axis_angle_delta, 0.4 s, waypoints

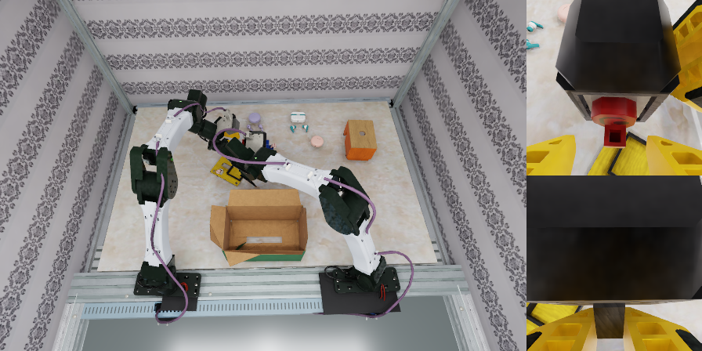R 386 31 127, 69 -5 -72, -5 -100 2, 15. L 441 97 147, -3 -79 -61, -100 4 0, 45. Camera -151 2 956, 49 0 -87, -2 -100 -1

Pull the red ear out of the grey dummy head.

right position: 0.0 0.0 0.0; gripper: 0.0
left position: -0.2 -1.5 -0.4; rotation: -0.74 -0.33 -0.58 1.0; gripper: 4.6
